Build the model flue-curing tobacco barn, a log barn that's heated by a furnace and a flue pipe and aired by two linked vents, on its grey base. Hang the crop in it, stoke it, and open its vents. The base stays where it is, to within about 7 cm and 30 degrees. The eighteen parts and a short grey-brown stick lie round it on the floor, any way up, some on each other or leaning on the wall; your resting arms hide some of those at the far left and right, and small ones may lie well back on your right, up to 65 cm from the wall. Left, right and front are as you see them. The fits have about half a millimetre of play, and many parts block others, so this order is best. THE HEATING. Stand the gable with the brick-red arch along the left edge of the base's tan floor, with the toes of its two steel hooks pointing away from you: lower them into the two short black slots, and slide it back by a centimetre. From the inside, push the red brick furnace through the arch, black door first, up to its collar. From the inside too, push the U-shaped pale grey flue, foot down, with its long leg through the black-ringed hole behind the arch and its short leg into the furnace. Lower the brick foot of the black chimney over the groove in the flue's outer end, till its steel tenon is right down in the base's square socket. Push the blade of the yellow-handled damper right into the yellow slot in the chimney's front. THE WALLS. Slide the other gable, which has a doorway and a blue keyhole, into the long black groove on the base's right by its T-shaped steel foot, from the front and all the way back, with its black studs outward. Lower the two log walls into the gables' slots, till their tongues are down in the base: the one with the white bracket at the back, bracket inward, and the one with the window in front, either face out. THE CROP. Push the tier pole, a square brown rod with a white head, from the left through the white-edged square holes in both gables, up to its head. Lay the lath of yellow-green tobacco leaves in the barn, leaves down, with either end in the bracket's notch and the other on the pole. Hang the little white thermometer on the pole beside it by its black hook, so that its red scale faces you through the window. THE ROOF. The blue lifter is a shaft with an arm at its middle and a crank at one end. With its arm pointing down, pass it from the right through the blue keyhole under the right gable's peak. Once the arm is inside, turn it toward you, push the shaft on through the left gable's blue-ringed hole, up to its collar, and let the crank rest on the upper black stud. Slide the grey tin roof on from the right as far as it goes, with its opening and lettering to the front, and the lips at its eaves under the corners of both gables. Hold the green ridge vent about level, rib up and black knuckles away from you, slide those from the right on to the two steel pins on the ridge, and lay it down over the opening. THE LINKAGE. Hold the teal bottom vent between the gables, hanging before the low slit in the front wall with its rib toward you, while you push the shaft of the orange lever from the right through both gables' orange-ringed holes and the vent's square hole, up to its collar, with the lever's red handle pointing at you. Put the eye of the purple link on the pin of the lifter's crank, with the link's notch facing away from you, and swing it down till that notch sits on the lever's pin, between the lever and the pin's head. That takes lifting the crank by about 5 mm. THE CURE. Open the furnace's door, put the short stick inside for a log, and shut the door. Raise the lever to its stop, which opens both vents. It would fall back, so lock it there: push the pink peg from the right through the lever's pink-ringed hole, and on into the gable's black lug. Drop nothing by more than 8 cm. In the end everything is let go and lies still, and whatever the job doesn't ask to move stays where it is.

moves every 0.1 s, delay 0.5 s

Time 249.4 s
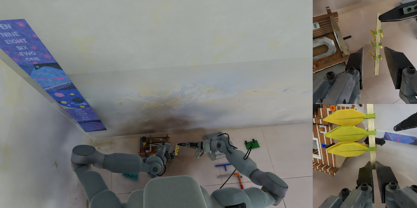C566 R529837330405530509469406486007e633759257 L523831319539582542591474467027e405752290

R502501501
R502501501
R502501501
R502501501
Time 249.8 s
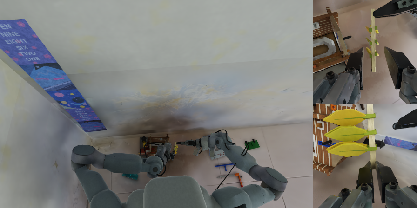C566 R527835332405532505468407482007e633758261 L523831319539582542591474467027e405752290

hold
hold
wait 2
L503506503
L506511506499501500500
